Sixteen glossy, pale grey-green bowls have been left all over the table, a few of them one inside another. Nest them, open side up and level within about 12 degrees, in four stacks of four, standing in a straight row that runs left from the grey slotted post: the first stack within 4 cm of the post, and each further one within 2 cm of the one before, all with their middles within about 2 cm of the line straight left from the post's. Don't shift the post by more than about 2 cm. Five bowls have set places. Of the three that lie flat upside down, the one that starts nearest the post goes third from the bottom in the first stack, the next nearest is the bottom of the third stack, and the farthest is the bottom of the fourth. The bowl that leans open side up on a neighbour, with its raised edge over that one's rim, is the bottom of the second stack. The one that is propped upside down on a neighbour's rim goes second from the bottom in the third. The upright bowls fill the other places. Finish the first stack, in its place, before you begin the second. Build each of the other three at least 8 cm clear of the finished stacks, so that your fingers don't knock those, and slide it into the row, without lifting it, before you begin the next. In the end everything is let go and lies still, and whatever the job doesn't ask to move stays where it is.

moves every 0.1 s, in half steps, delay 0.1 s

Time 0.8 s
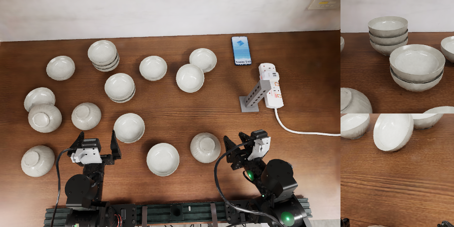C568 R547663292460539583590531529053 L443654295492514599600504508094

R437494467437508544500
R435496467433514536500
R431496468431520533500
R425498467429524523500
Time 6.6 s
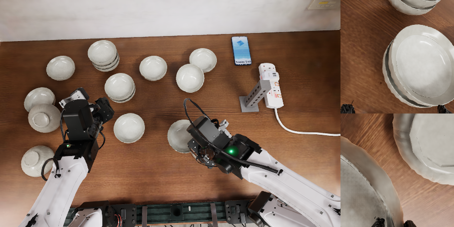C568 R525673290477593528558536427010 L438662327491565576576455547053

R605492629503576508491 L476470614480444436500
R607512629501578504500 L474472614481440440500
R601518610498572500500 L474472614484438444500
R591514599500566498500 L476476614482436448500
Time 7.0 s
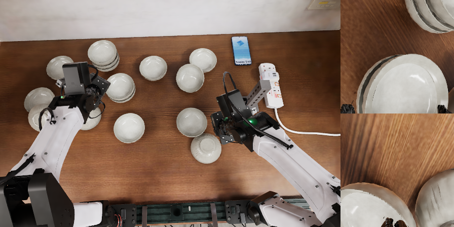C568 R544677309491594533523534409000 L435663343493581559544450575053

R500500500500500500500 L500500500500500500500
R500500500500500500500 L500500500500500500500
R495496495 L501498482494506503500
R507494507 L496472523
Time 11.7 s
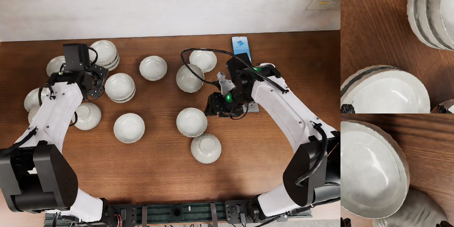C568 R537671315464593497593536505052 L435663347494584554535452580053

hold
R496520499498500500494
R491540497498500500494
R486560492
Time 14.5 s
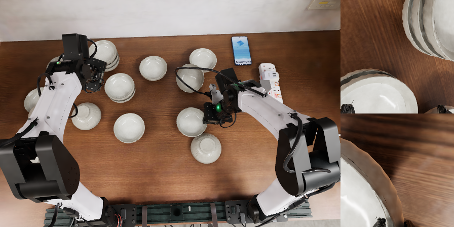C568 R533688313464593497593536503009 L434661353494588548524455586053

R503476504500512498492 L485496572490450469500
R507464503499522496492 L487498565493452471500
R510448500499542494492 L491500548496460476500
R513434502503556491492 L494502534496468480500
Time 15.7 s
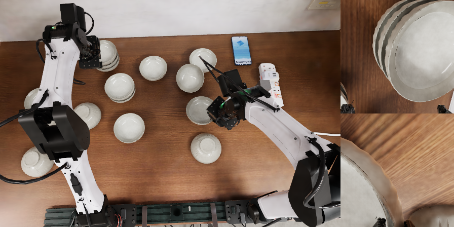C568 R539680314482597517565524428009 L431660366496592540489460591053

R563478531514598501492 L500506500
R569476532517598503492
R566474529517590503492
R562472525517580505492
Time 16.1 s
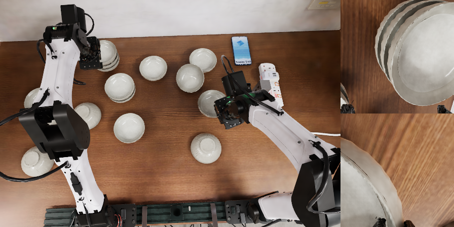C568 R547681318492596526528527408009 L431661366496592539488461591053

R551472521517564503492
R544472518515552503492
R531474515513534502492
R525476512512522500492
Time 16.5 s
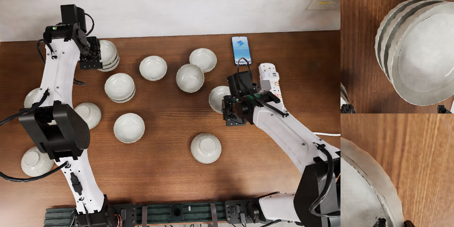C568 R551680320499595530503530405009 L431661366496592539488461591053

R518476509512514500492
R516476507510510500492
R514476508510508500492
R514476508510508500492
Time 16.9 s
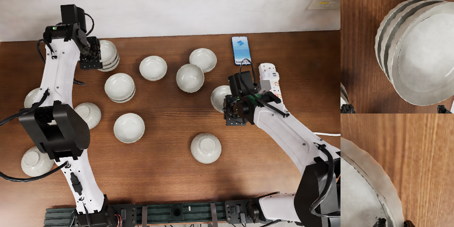C568 R552680320500595531500531405009 L431661366496592539488461591053

R511480506508506499492
R507490505504504499492
R504498501
hold
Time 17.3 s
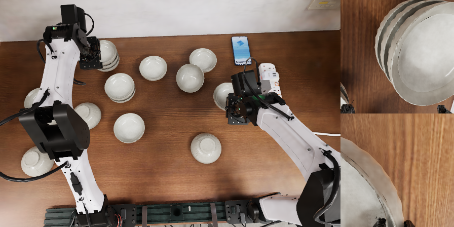C568 R553677321501594534498534406009 L431661366496592539488461591053

hold
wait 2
R500514500 L499518506500500500494
R500530502500502500492 L498536513500500500494
R500544500 L497556517
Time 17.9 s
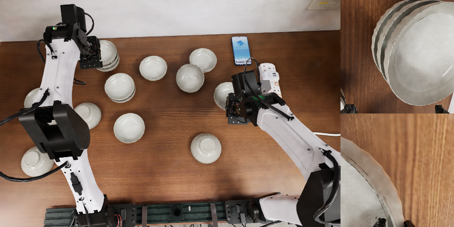C568 R553678322500593536497536407009 L431661368496591542488458590048

R501552496493504497492 L497574515
R501552494491502497492 L497576515493500497500
R501550492491502497492 L498570511
R499536492491500497492 L497552507
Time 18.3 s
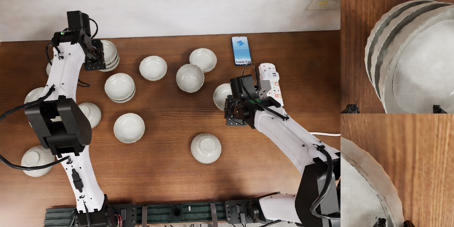C568 R553683322501593537496537407009 L430671372497591541488459590048

R499526492491500497492 L496540503
R499522494493498497492 L496526501
R499520494494498499492 L496520499
R499520494494498499492 L495516497
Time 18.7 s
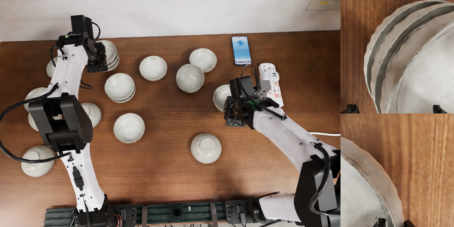C568 R554684322502593537495537407009 L431675372497591540488460591048

R499520494494498499492 L495514497
R497516494494498499492 L495514497
R497510496 L495514497
R498504498 L497512496
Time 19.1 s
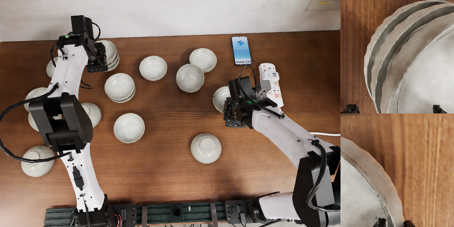C568 R554686321502594534496534406009 L430675372497592540488460591048

L497508496
L498504498
hold
hold
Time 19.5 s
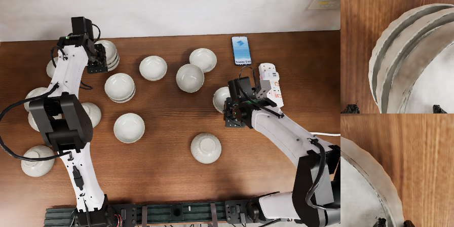C568 R554687321502594534496534406009 L430676372497592539488461591048

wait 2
R498500500500500500540 L502500500500500500460
R498500500500500500540 L502500500500500500460
R500498500500500500529 L500500500500500500476
R500500502500500500505 L500498500500500500491
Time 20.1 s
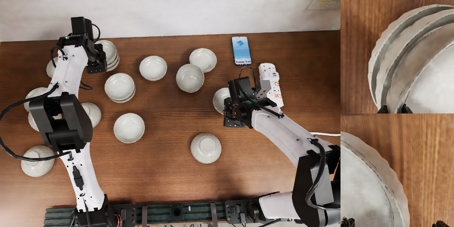C568 R554687321502594534496534406049 L430676372497592539488461591010

R500488500 L502498500500500500492
R500478498 L502498500500500500492
R506448499509498504500 L500496500
R509418504520494511500 L500492500
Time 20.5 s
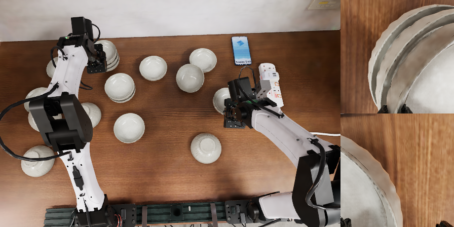C568 R554686319503595531497531405051 L430676372497592539488461591010

R525390506537488514500 L500478502
R540384499546482516500 L501466504
R563412487554476506500 L500446512
R572438485561470499500 L500430520506500501492
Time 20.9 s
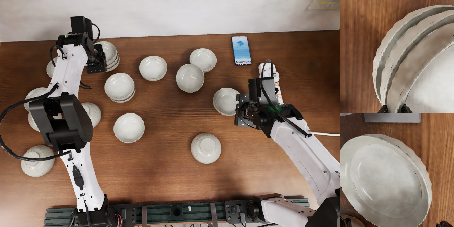C568 R562668321495584555496555416051 L430675370497594535487465593010

R582470481558466485500 L504410524511502502492
R584488481557464476500 L510400523513504502492
R568500482550464471500 L537400512513510502492
R551504481541466468500 L564406503512516500492
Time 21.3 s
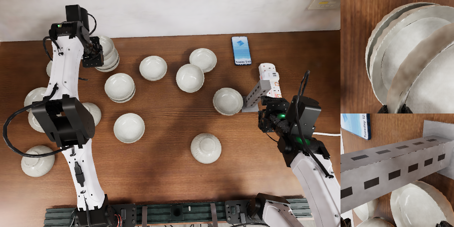C568 R582664321498560580509580440051 L430665371497593535487464593010

R526500485531470472500 L603416483508526501492
R514496487524474475500 L639414473510534500492
R499494492516480485500 L666414454512540500492
R491494494509486492500 L678408437514542499492
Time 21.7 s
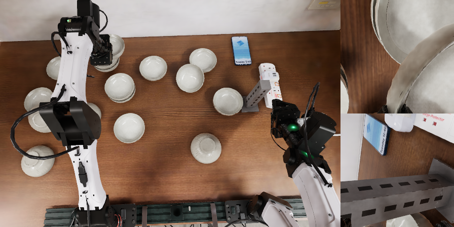C568 R588665319498549587525585453051 L447663367502595531500469595010

R487496494506488497500 L677412433516542499492
R489496496504492499500 L675426432516540499492
R491498496504494499500 L672446430514540498492
R493498495 L670458427512540498492
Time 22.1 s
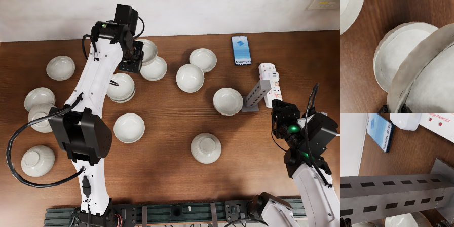C568 R587665319495548587527585455051 L477658356510594531522467592010

R495496495 L668464427512538498492
R498494498 L666466427512536498492
R498496500 L664470430511536496492
L662474430511534496492
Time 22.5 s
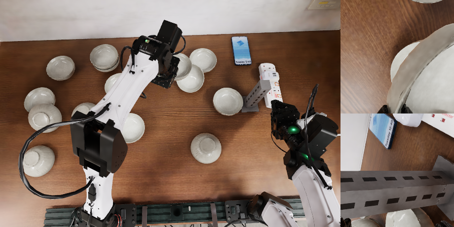C568 R587664319494547588528585456051 L506661343517595527543468584010

L657490433511534496492
L657506437510534498492
L641520446506530499492
L624522457506526499492
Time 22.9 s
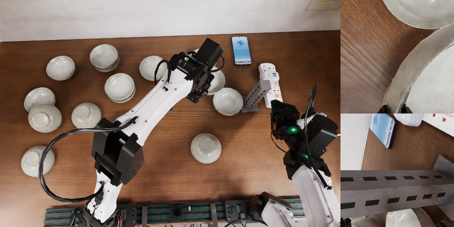C568 R587664319494547588528585456051 L531665331523594523560467573010

L597502474509518496492
L579484486511514494492
L551470499513508494492
L531466504511504494492
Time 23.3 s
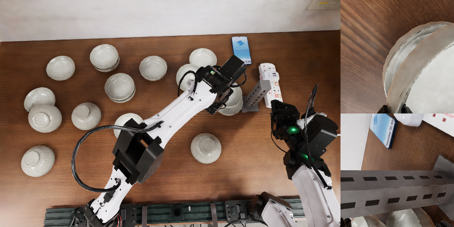C568 R587664319494547588528585456051 L542671326524595521566468568010

L519466507511502494492
L520466509511502494492
L518468507509502494492
L517468505509502496492
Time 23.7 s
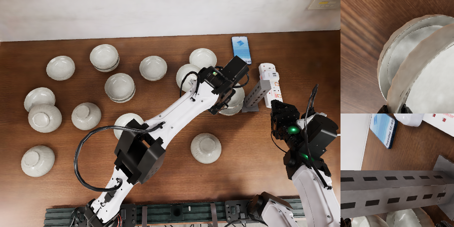C568 R587664319494547588528585456051 L543670326525594521566467567010

L515472505509502496492
L510482500506502497492
L504490499
L502490502
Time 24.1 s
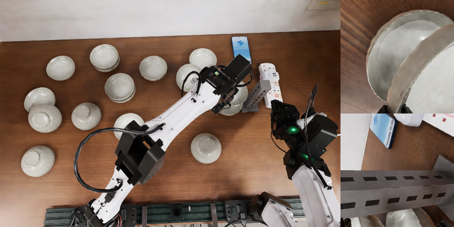C568 R587664319494547588528585456051 L545668327526593524566465566010

L500490502
L500490502
L500492502
L500492502
L500492500
L500492500
L500494500
L500494500
L500494500
L500494500
L500494500
L500494500
L500494500
L500494500
L500494500
L502512498500498502492
L505530495
L507548493499496504492
L503572483496496509492
L499582482494494509492
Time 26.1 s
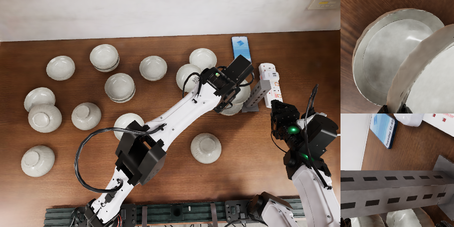C568 R587664319494547588528585456051 L548669328529592527565461564010

L495586483492494510492
L489580486492494512492
L487574486492496512492
L487566486492496510492
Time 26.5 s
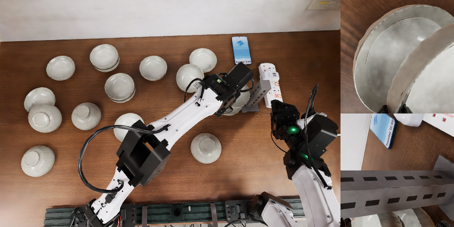C568 R587664319494547588528586456051 L549674328528592529565460565010

L487562484490498510492
L487556486490498510492
L487552486492498510492
L489552486492498510492
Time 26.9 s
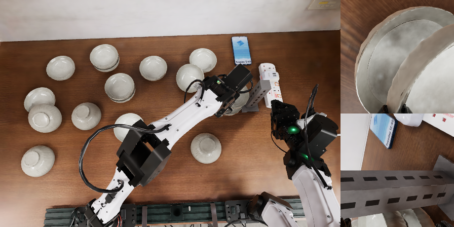C568 R587664319494547588528586456051 L548675327528592528565460565010

L487554486492498510492
L490546488492498510492
L494538491493498507492
L497528494495498505492
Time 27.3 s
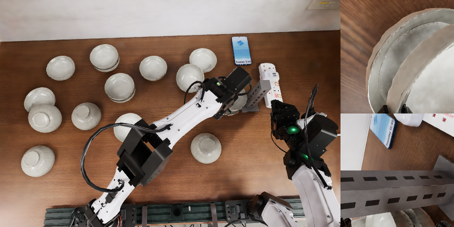C568 R587664319494547588528586456051 L547679326525593526565464567010

L497516496
L498508498
L498504498
L498502498
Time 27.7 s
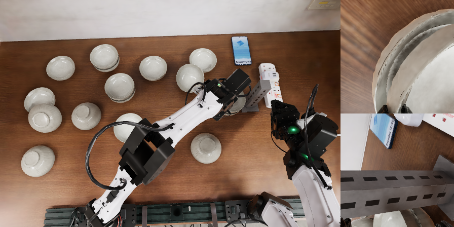C568 R587664319494547588528586456051 L547681326524594525565465567010

hold
hold
L500502500500502500540
L500500500500502500540
L500500500500500500530
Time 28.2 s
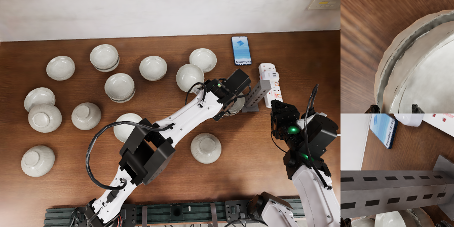C568 R587664319494547588528586456051 L547681326524594525565466568048

L500500500500500500505
L500496500
L498492500
L498482498
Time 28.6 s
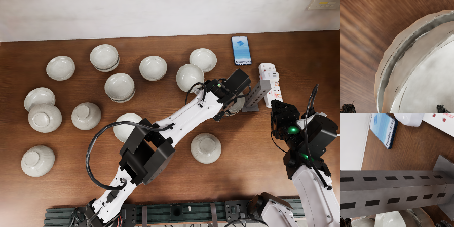C568 R587664319494547588528586456051 L547681325524594525565466568052

L498470498
L499450494502502500500
L501430494504504499500
L497418472505514503500
